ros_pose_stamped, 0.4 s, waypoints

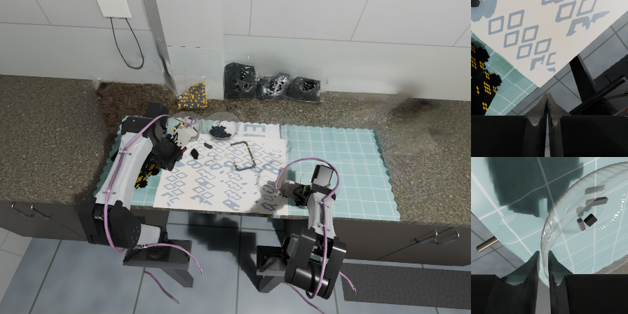R 209 -334 59, 38 -12 -92, 89 -23 40, 9. L 232 198 209, 23 -24 -94, -70 -71 1, 0. Camera -197 -33 952, 55 2 -84, 6 -100 2
right_pose: {position: {x: 0.2094, y: -0.3338, z: 0.0592}, orientation: {x: 0.777, y: 0.596, z: 0.119, w: 0.166}}
right_gripper: {position: 0.0086}
left_pose: {position: {x: 0.2317, y: 0.1982, z: 0.2091}, orientation: {x: 0.912, y: -0.374, z: 0.155, w: 0.069}}
left_gripper: {position: 0.0000}

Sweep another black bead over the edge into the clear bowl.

right_pose: {position: {x: 0.2054, y: -0.3309, z: 0.0497}, orientation: {x: 0.776, y: 0.600, z: 0.118, w: 0.153}}
right_gripper: {position: 0.0000}
left_pose: {position: {x: 0.2317, y: 0.1982, z: 0.2090}, orientation: {x: 0.912, y: -0.374, z: 0.154, w: 0.069}}
